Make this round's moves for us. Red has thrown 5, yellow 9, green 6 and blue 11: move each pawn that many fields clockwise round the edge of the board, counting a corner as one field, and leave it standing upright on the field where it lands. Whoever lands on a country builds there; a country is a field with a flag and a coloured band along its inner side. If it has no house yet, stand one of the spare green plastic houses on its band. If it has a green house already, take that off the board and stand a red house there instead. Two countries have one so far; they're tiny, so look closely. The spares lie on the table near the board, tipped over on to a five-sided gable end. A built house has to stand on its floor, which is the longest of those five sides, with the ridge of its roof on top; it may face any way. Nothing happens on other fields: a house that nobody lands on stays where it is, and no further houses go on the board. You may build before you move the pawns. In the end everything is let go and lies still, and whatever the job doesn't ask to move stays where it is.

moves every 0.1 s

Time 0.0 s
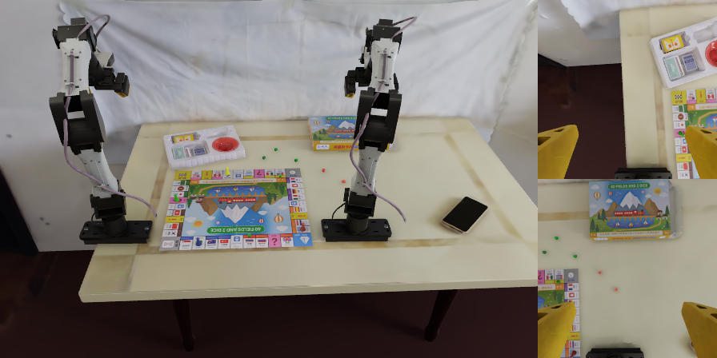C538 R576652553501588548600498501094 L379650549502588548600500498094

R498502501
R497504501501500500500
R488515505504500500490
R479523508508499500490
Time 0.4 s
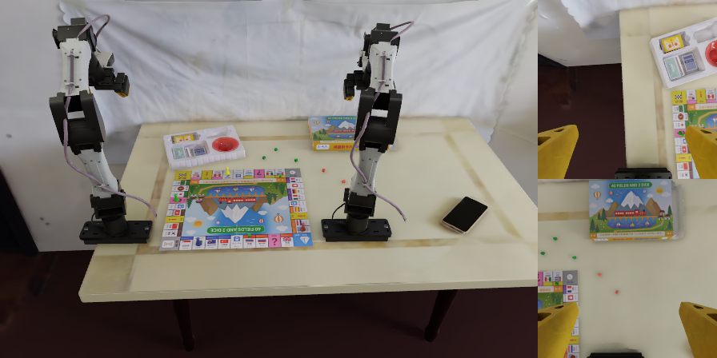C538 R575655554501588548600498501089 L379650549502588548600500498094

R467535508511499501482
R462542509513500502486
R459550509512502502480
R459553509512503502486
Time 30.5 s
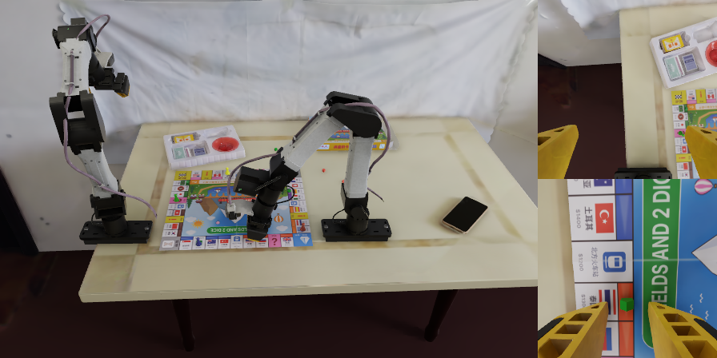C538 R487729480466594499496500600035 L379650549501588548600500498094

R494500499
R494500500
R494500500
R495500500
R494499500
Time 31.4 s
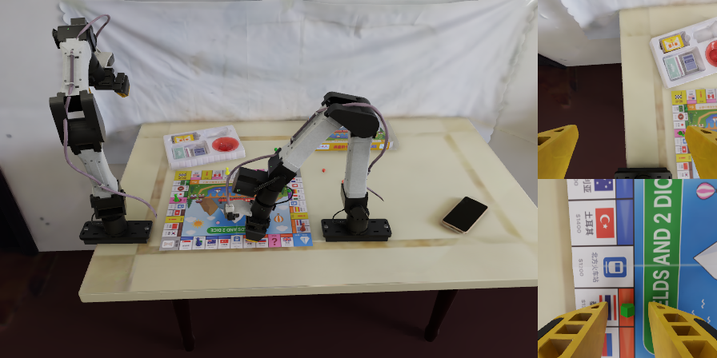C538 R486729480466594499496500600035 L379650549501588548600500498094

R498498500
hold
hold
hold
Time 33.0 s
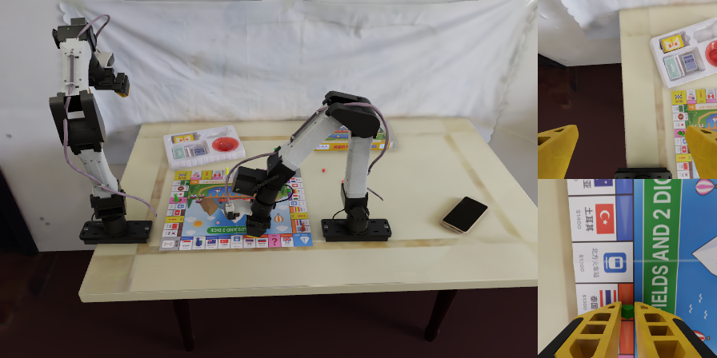C538 R487727480469595499496500600010 L379650549501588548600500498094

R498467503500502503490
R500471506500504504490
R516484519500512503491
R530492531500519502491
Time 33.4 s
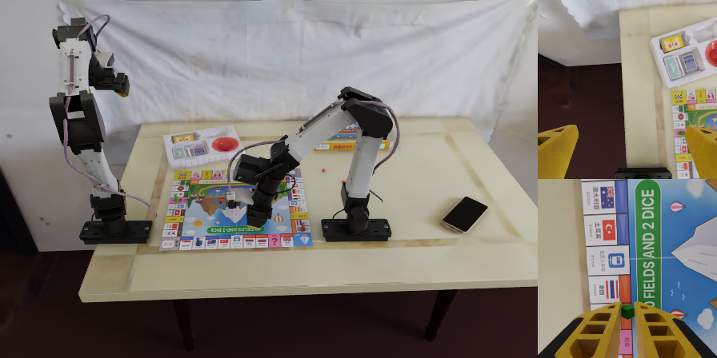C538 R488718482464593500501500600010 L379650549501588548600500498094

R548498545500528500491
R560505552500534497491
R564506555500537498491
R564505555500538498491
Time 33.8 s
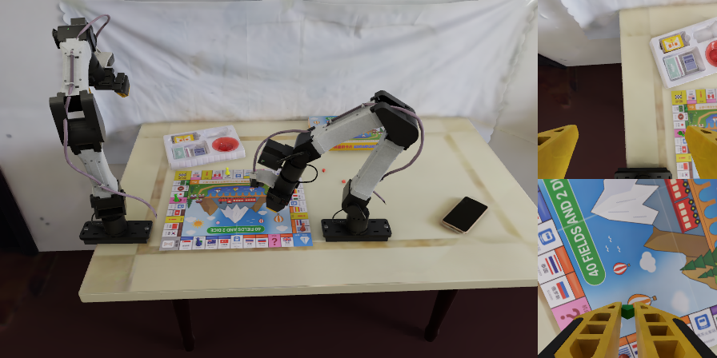C538 R505717499466593513537500593010 L379650549501588548600500498094

R564506554500537498491
R563506554500536498491
R562508552499534498491
R561510549498532498491
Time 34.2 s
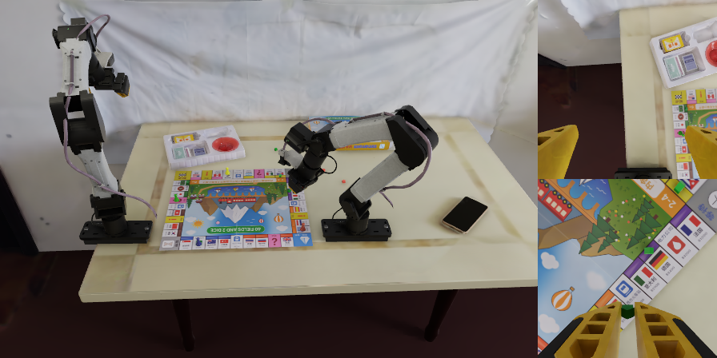C538 R525716520475593529575499566010 L379650549501588548600500498094

R554518534497524498491
R545526521497518498491
R527532507496508499491
R516535498495503499491
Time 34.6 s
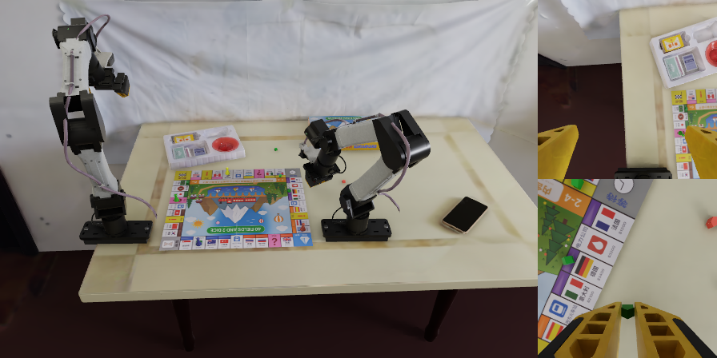C538 R538721531484592535588498547010 L379650549501588548600500498094

R508529492495499499491
R506522490495499500491
R504515491496499500491
R503513491496499500491
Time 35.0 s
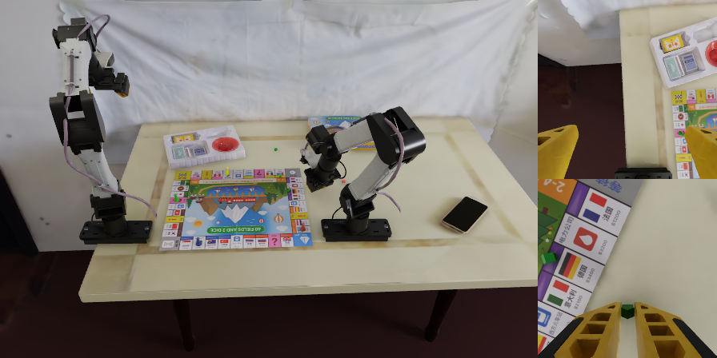C538 R539726531484593534588498547010 L379650549501588548600500498094

R503511491496499500491
R503510491496499500491
R503509491496499501491
R503509491496499501491
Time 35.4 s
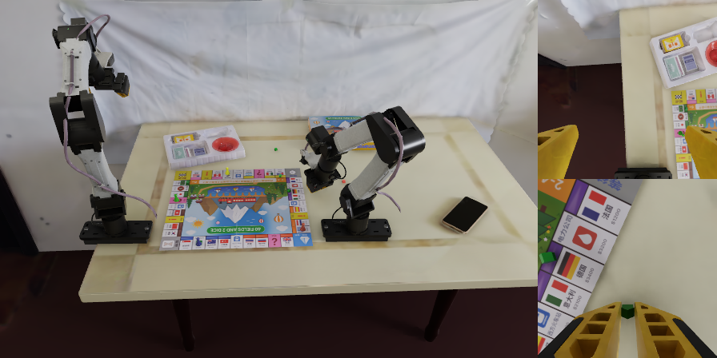C538 R539727530484593533588498547010 L379650549501588548600500498094

R503509491496499500491
R502507493
R501504496
R500502498
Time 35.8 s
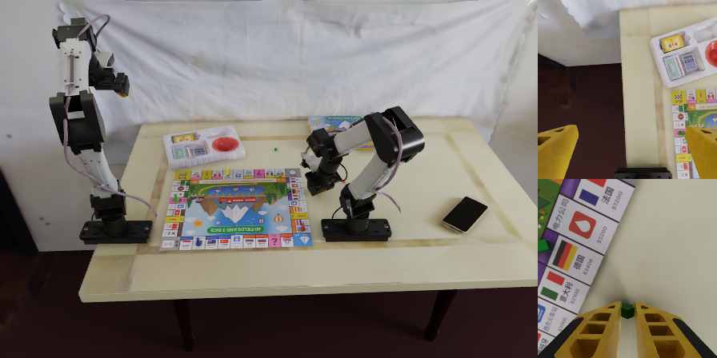C538 R540728529484594531588499548010 L379650549501588548600500498094

hold
hold
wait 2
R500500500501500500526
R500500500501500500526
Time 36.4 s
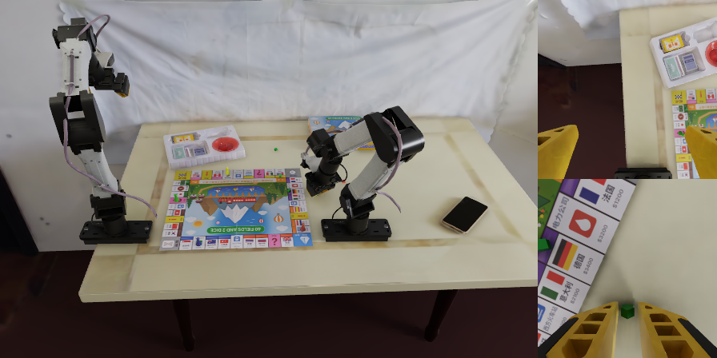C538 R540729528484594530588500548025 L379650549501588548600500498094

R501500500500500500518
hold
R500499501
hold
R500495501
R500491501
R499478502
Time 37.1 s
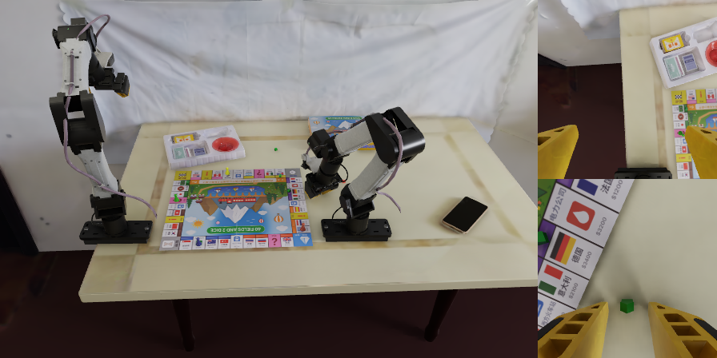C538 R541729527485595528588499548034 L379650549501588548600500498094

R498466505
R497464513502501501500
R499470516501503501500
R510482518492507496500
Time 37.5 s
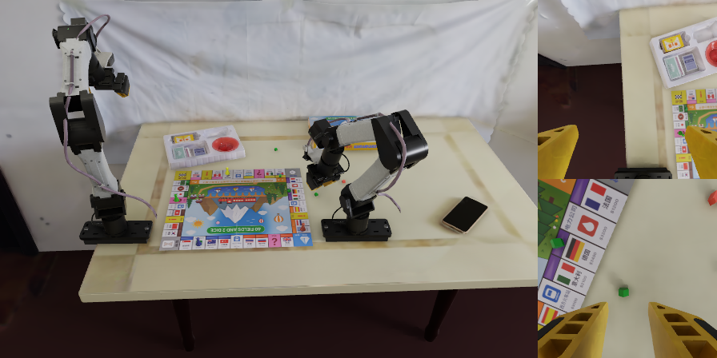C538 R542721528487596526589499546034 L379650549501588548600500498094

R519490520484510493500
R526493526478513491500
R529494529475514491500
R531494532474514492500
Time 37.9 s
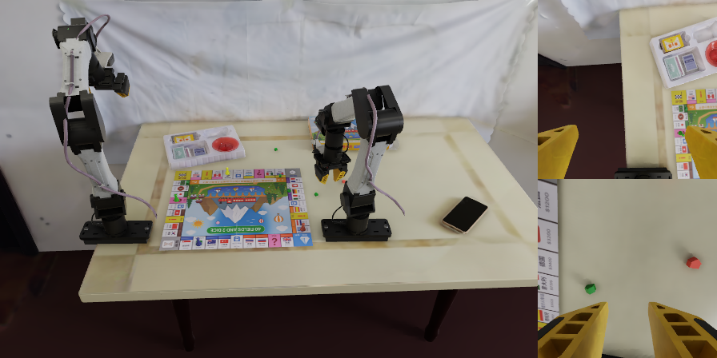C538 R552720534501600497596500529034 L379650549501588548600500498094

R533495533473515492500
R531497531475514494500
R530500530477512495500
R522506522485508496500
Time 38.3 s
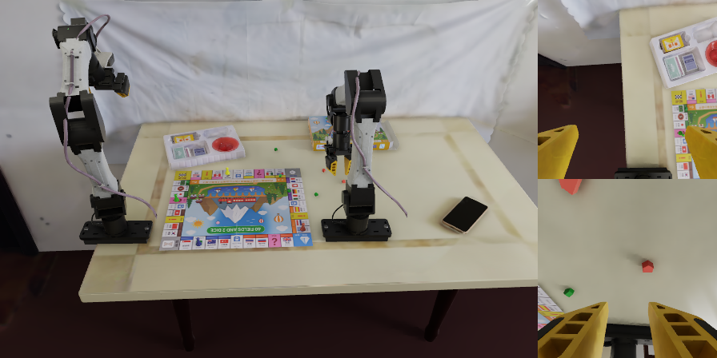C538 R562720542502594465599503512034 L379650549501588548600500498094

R516512517491505496500
R509509508495502497500
R506506505497500497500
R505502504
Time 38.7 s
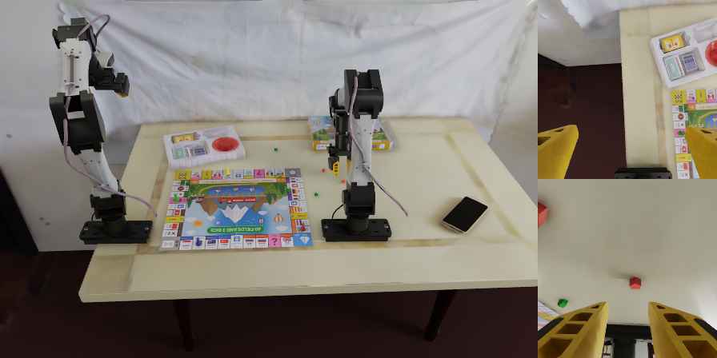C538 R564723544501591459600503509034 L379650549501588548600500498094

R505500505
R504500505
R504500504
R504500504
R504500504
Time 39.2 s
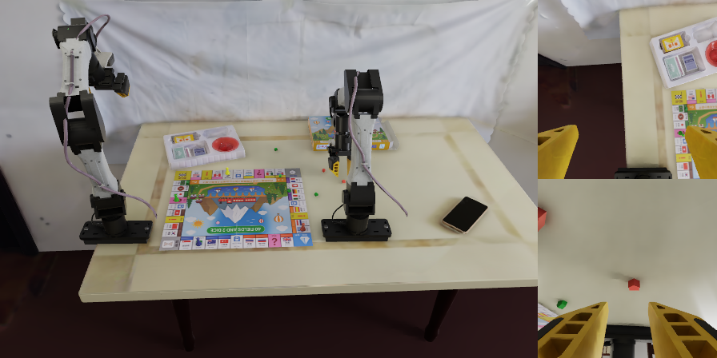C538 R564723545502591459600502509034 L379650549501588548600500498094

R504500503
R503500501
hold
hold
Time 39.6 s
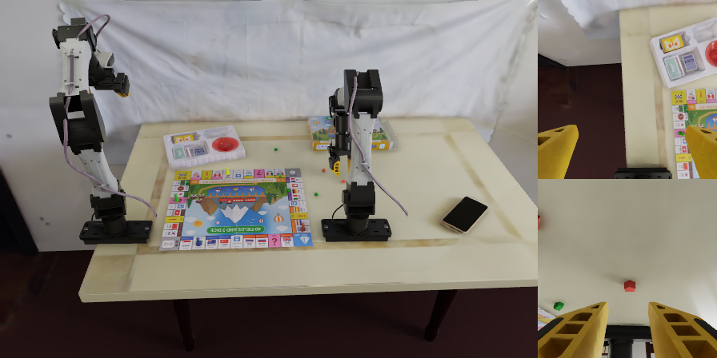C538 R565723545504591459600500510034 L379650549501588548600500498094

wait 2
R500506500500499500500
R500513500500497500500
R501517499500495500500
R501518497500493500500
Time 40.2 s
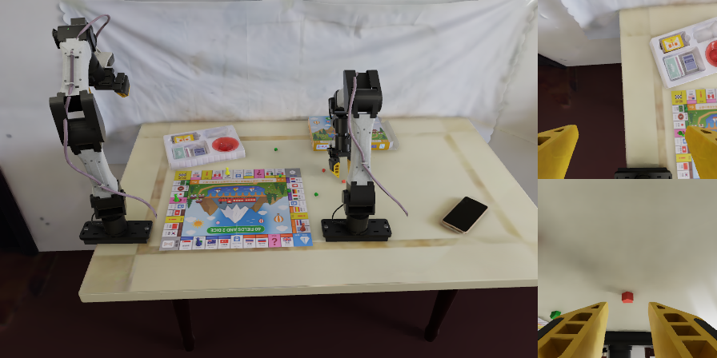C538 R565726547505592460599499511034 L379650549501588548600500498094

R500513493498494500500
R499510492498495500500
R499507493498497500500
R499506493498497500500
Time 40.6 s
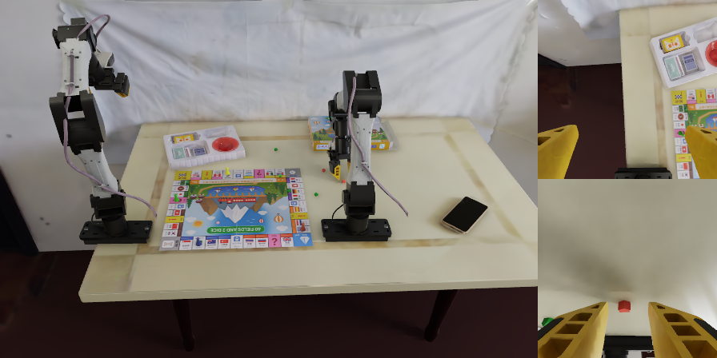C538 R566728547506591460599499513034 L379650549501588548600500498094

R499505493
R498505493
R498504493
R498504493
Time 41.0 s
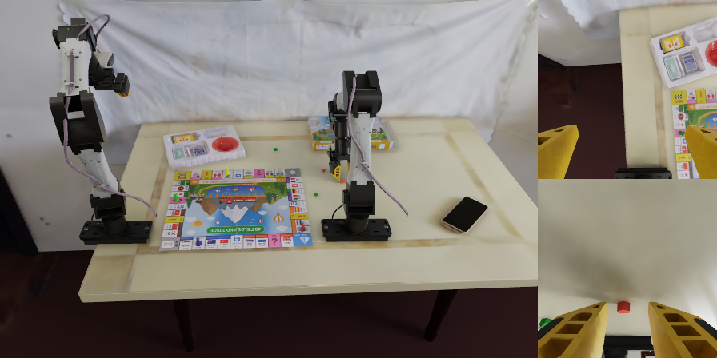C538 R566729546507591459599499514034 L379650549501588548600500498094

R498503495
R498502497
R498501499
hold
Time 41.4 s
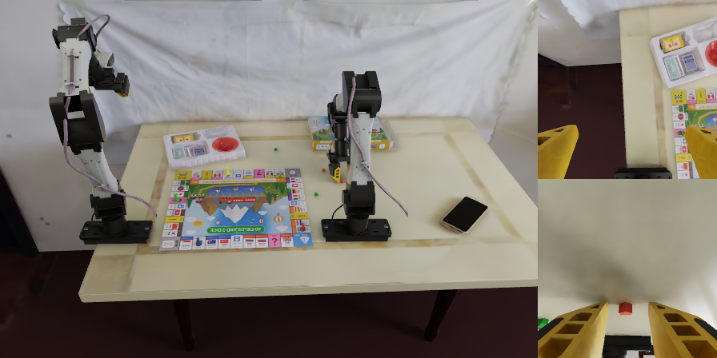C538 R566729545507591459599499515034 L379650549501588548600500498094

hold
hold
hold
R500500500501501500472
R500500500501501500472
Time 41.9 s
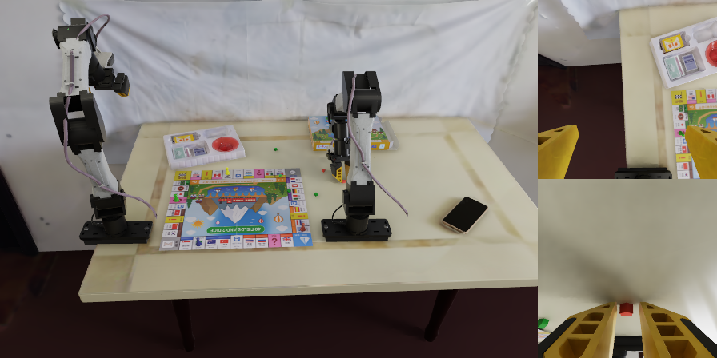C538 R565729545507591459599499515014 L379650549501588548600500498094

R500500500500501500488
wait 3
R500496500500501500504
R500492500
R500480501
R500467501
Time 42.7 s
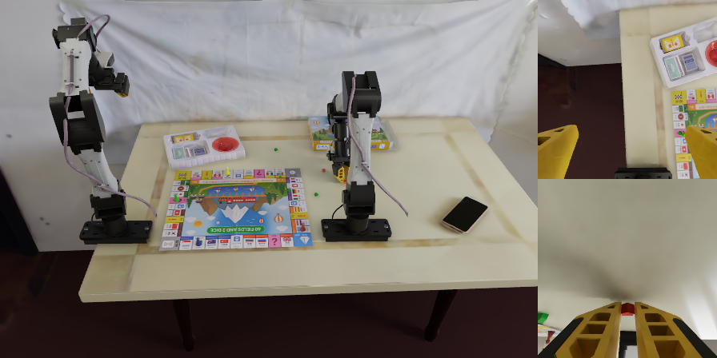C538 R566728543507589454599500516010 L379650549501588548600500498094

R497465505506499501500
R493468509511498501500
R477476506517495503500
R463485502520491505500
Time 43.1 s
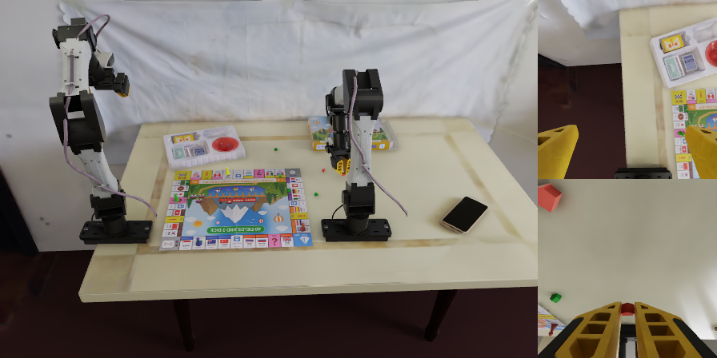C538 R562721544509594466598498521010 L379650549501588548600500498094

R443490492525488508500
R430492485527487511500
R419492470527486514500
R415492460526487516500
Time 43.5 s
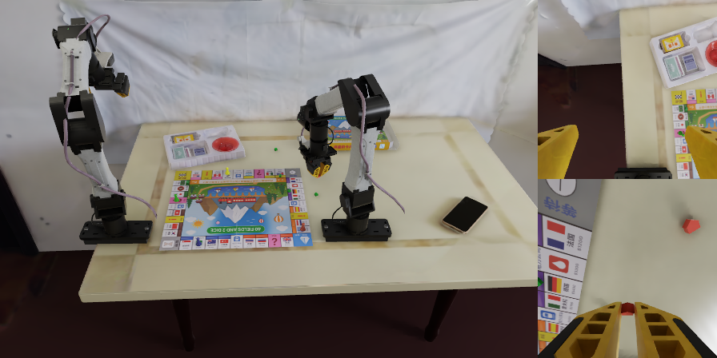C538 R538720539503600501591497542010 L379650549501588548600500498094

R419493444524488517500
R425494436524490518500
R440494430523492519500
R453495430524494519500
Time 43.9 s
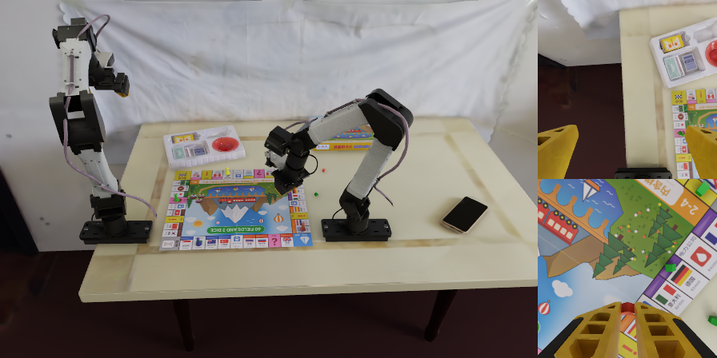C538 R511719515477594526576501565010 L379650549501588548600500498094

R469494435524495521500
R478493442524496523500
R477492453524497525500
R469490461524497527500
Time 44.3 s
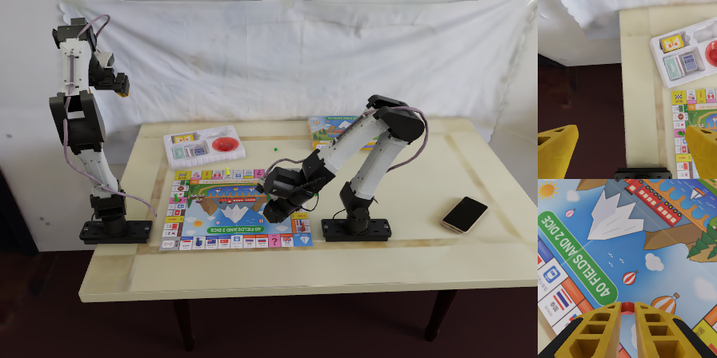C538 R498719489448576538561503579010 L379650549501588548600500498094

R466494471523498525500
R467498477521497521500
R478506490518499514500
R488512498515500507500
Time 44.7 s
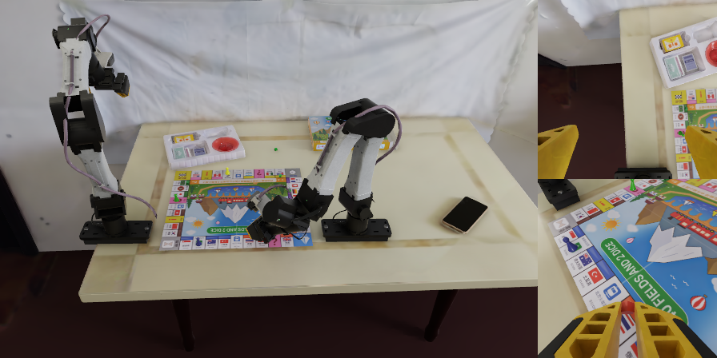C538 R486721479428554543555507583010 L379650549501588548600500498094

R499512505512501501500
R502508506508501499500
R501501505505501500500
R500499503504501500500
